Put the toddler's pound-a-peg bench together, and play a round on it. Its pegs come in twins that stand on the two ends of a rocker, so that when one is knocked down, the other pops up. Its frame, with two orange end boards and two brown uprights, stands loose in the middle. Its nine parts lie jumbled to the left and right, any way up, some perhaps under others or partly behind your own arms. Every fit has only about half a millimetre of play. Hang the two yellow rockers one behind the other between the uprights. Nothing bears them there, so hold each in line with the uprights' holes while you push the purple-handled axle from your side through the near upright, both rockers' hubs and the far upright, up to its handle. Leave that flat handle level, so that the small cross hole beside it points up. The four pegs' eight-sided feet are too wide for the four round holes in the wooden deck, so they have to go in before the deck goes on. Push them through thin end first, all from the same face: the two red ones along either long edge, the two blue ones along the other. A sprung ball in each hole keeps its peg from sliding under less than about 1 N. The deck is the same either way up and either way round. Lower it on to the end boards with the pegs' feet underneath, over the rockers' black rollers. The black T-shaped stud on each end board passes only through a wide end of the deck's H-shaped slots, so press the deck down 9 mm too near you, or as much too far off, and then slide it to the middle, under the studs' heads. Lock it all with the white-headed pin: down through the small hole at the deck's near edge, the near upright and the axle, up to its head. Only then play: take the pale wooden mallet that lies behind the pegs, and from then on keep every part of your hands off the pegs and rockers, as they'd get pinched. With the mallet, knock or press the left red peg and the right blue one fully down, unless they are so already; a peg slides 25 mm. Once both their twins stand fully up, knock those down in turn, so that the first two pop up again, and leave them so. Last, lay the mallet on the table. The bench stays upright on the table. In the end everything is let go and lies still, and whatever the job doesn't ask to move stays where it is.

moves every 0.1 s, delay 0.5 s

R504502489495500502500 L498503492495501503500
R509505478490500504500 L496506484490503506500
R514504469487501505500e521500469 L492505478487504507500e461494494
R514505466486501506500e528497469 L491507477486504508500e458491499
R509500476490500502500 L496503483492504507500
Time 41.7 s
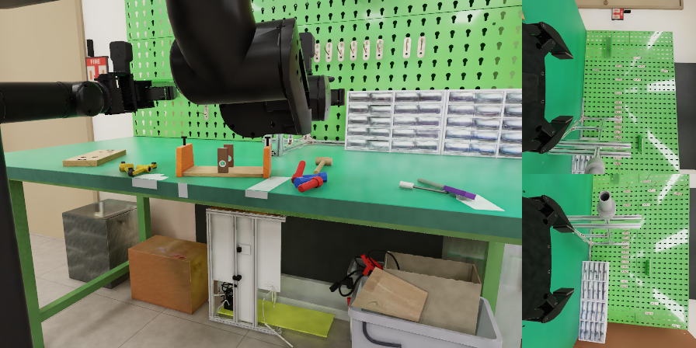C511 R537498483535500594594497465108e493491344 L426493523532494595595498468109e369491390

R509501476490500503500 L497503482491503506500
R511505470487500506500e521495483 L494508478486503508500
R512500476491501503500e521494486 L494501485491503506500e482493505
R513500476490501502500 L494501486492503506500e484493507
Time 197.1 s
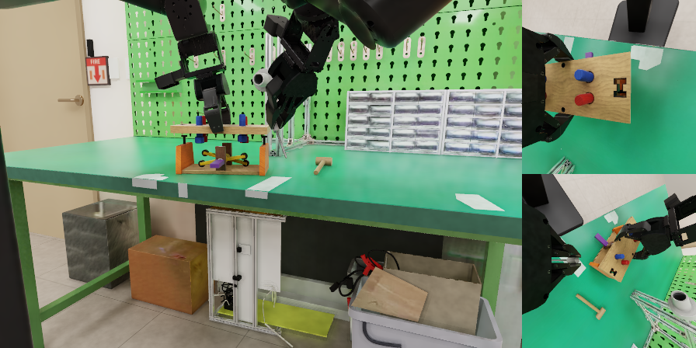C511 R503511444468576556588502548012e530477337 L476521476522598498510500600096e398427454

R477492504506504507490
R481493503505503505490
R488495503503502503490
R490495502503502503490
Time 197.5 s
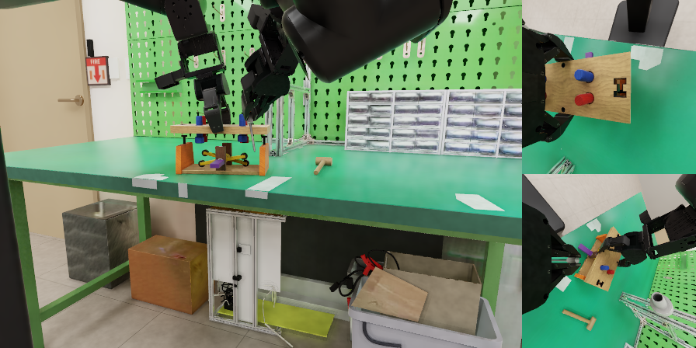C511 R490506447465564568591507541012e518485334 L476521476522598498510500600096e398427454

R492495503503502502490
R492496502503501502490e497501496
R493495502503501502490e499500497
R495497501
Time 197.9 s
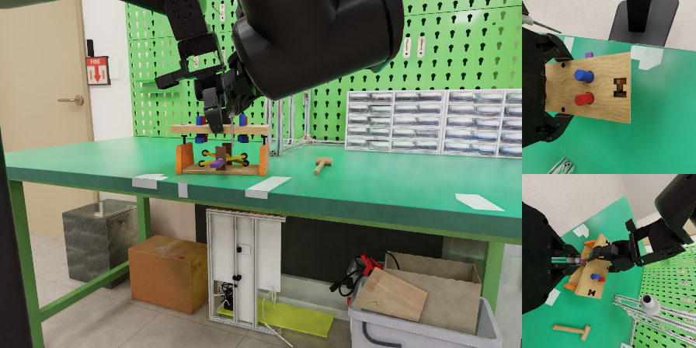C511 R482504449463557573592511537012e509489331 L476521476522598498510500600096e398427454

R494497501502501501490
R493496502502501502490
R495498501
R499498501
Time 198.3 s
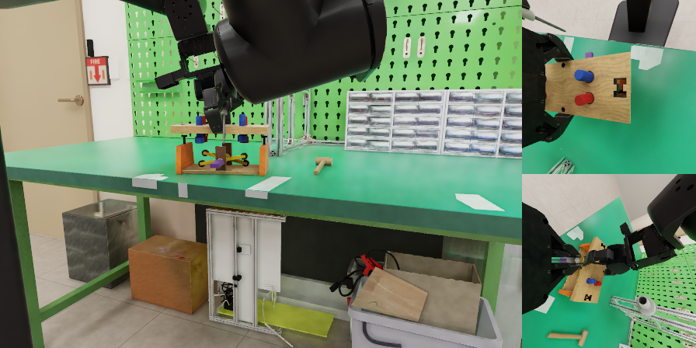C511 R479502450463553577593513536012e505490330 L476521476522598498510500600096e398427454

R501498501
R501498501
R501498501
R501498501
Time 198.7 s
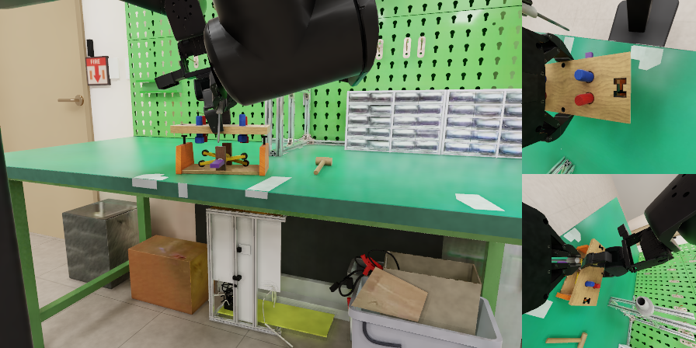C511 R476502450463551578593514535012e504490329 L476521476522598498510500600096e398427454

R501498501
hold
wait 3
L501503499
L502506499500500499490
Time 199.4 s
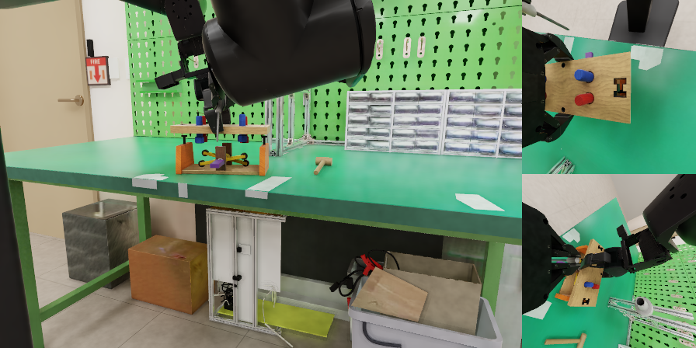C511 R476501450463551578593514535012e503490329 L476521476522598498510500600096e398427454

L501505499
L500503500
hold
hold
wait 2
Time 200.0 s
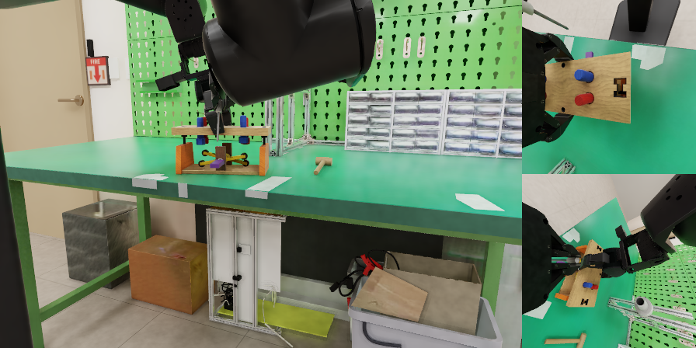C511 R476501450463551578593514535012e504490329 L477523475523597497510500600096e399427453

L499502500
L499504500
L498504499
L497503499
L499501499
L500501499
L500501500
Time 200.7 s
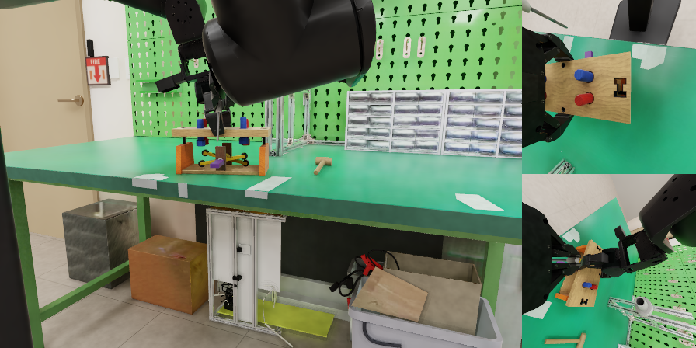C511 R476501450463551578593514535012e504490329 L477524475523597498510500600096e398428453

L501500500
L500500501
L499500502
L498500501
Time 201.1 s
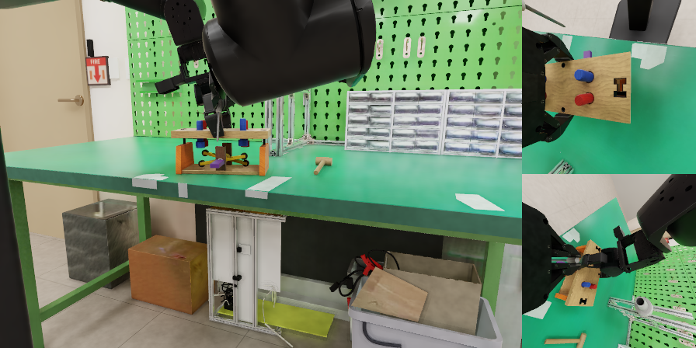C511 R476501450463551578593514535012e504490329 L477524475523597498510500600096e398428453

L497500500
L497500499
L497500498
L498501499
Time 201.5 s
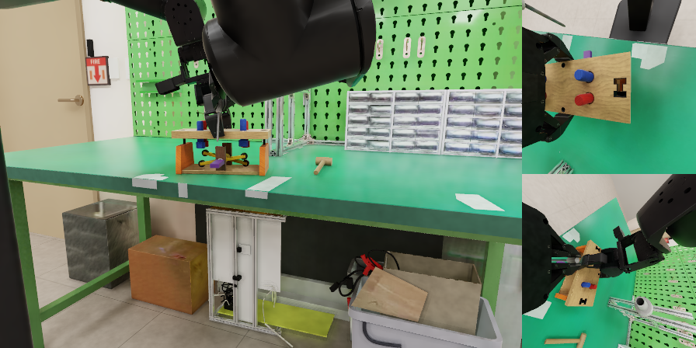C511 R476501450463551578593514535012e504490329 L477524475523597498510500600096e398428453

L499501500e498506500
Le498506500
hold
hold
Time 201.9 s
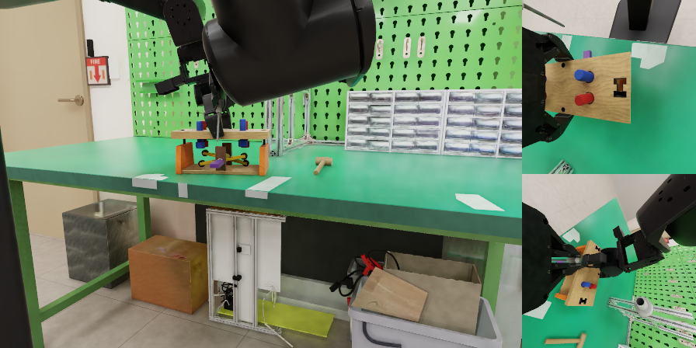C511 R476501450463551578593514535012e504490329 L476524475523597498510499599096e398429453

hold
L499506500
L500511500
L499512500
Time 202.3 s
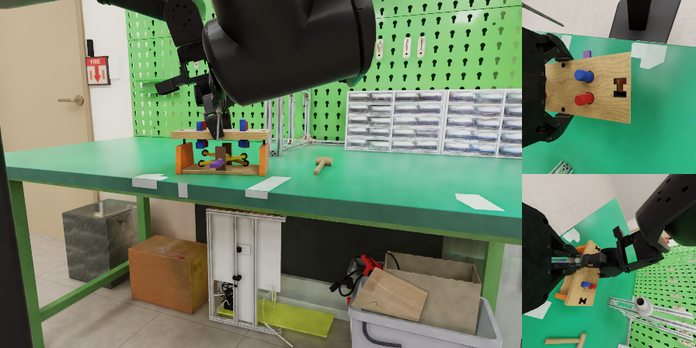C511 R476501450463551578593514535012e504490329 L476525475523597498510500599096e398430453

L499510500
L499507500
L499506499
L498503500500500500514
L498502500500501500507
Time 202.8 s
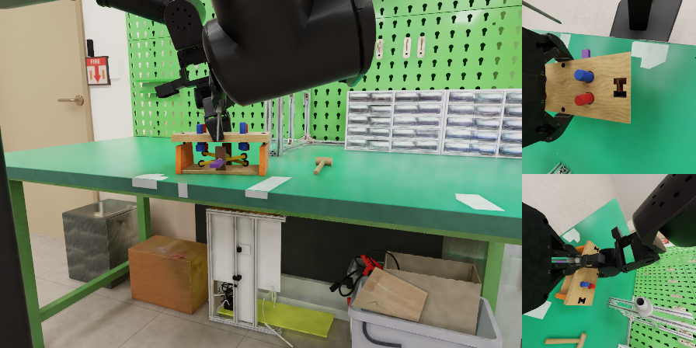C511 R476501450463551578593514535012e504490329 L476527475523597498509500600096e398431453

L498501500500501500505
hold
L500501502
L501500504
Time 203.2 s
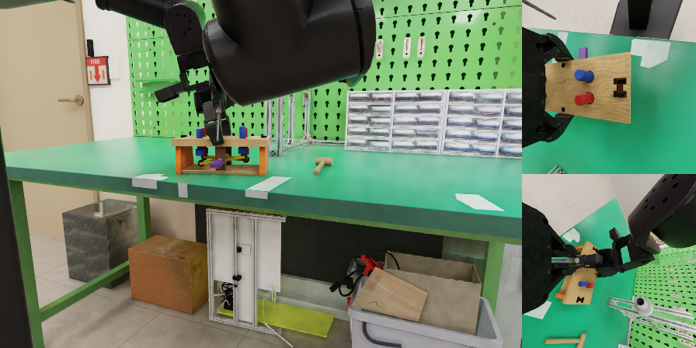C511 R476501450463551578593514535012e504490329 L476529475523597498509500600096e398432453

L501500504
L502500503
L503501502
L503500503
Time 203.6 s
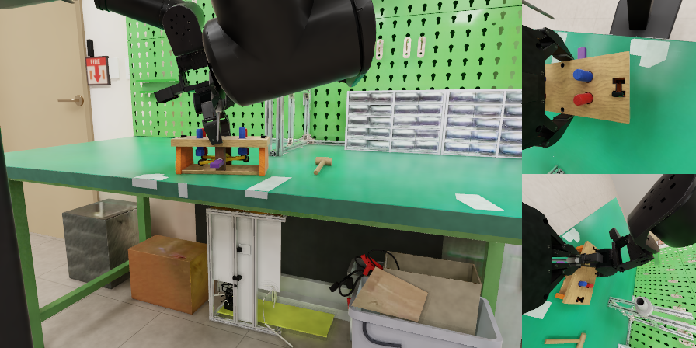C511 R476501450463551578593514535012e504490329 L476529475523597497510501599103e398433453

L503500504
L503500505
L502500507
L501500506
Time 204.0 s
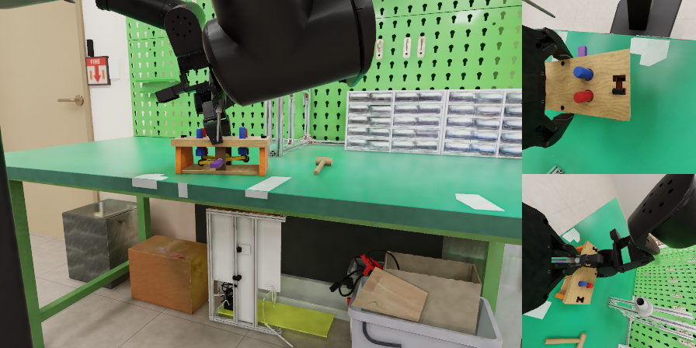C511 R476501450463551578593514535012e504490329 L476529476523597497510501599103e399432452

L500500505
L500500503e500505499
Le500505499
hold
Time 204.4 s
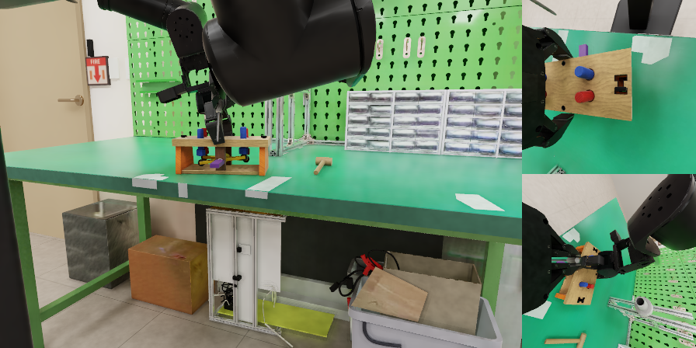C511 R476501450463551578593514535012e504490329 L477529477523597496510501599103e400433452

L499502499
L499502499
hold
hold
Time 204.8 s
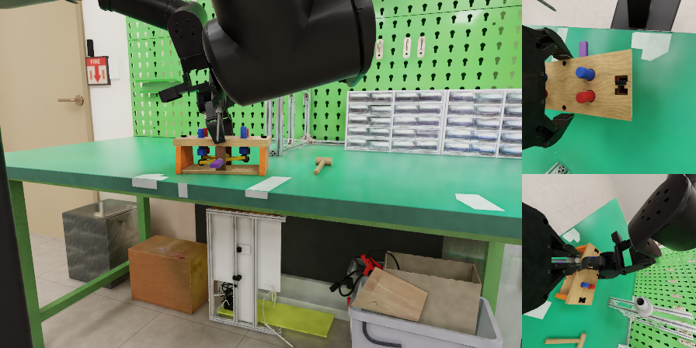C511 R476501450463551578593514535012e504490329 L477529479523597498510500599103e400433452

hold
hold
hold
L500499499
L499499497
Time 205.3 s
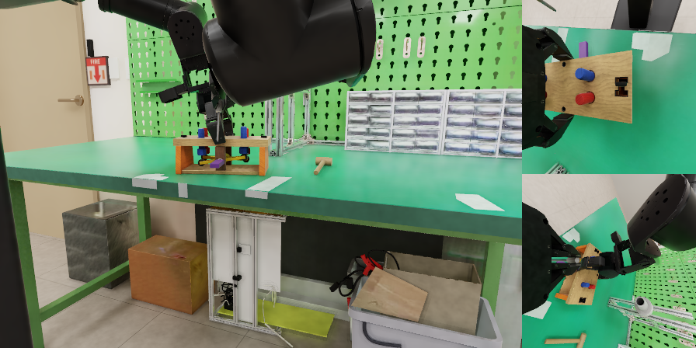C511 R476501450463551578593514535012e504490329 L477530479523597497510500599103e400434452

L499500497
L499500496
L499500496
L499500496
L500500497
L500500498
L500500498
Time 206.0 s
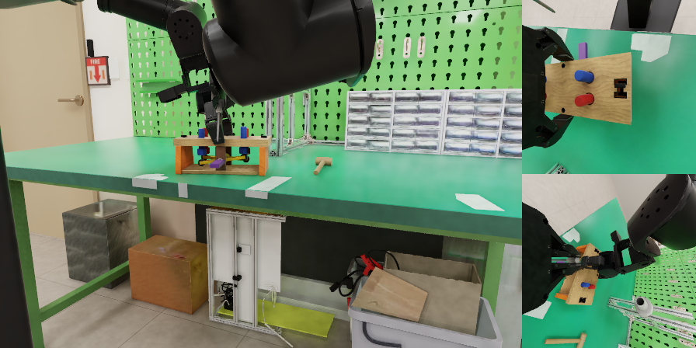C511 R476501450463551578593514535012e504490329 L477529478523597498510500599103e399434452

L500500498
hold
hold
hold
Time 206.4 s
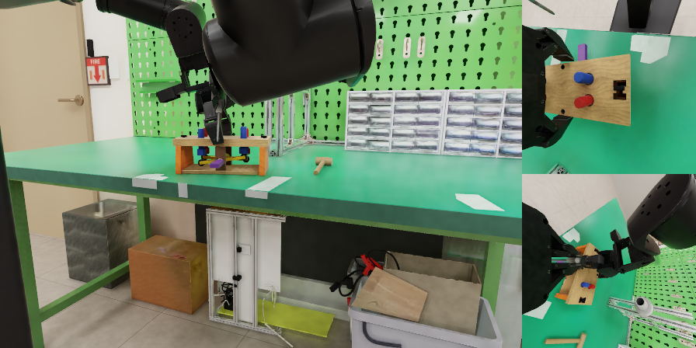C511 R476501450463551578593514535012e504490329 L477529477523597498510500599103e399434452

L500500499500500500506
L500500499500499500506
L500500500500499500505
hold
L498485502
L496470502
L499469503
L498469500500500493500
L493467496499500488500
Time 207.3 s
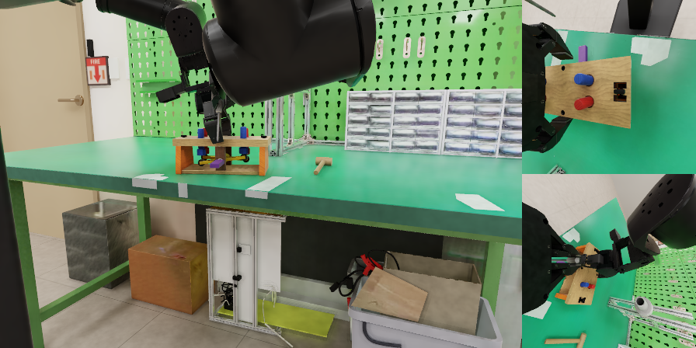C511 R476501450463551578593514535012e504490329 L476529476523597497510501600108e398432453

Re507498498 L491470499500500489500
R499497509505502499490e505498498 L492470496500500486500
R500494518509503498490 L491467492499500482500
R494494523510503499490 L486467492498499481500
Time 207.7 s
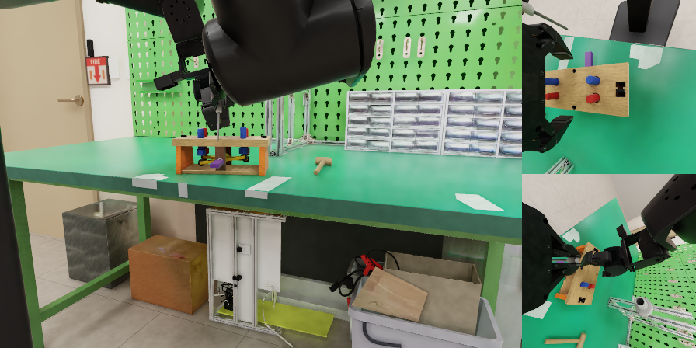C511 R476501450463551578593514535012e504490329 L475519475526597496510501600108e392429454

R495493526511504499490 L487470492498499482500
R494496517508502500490 L491481495499499489500
R495498514506501500490 L492485496499500491500
R497496515506502499490e504499505 L495483495499500490500
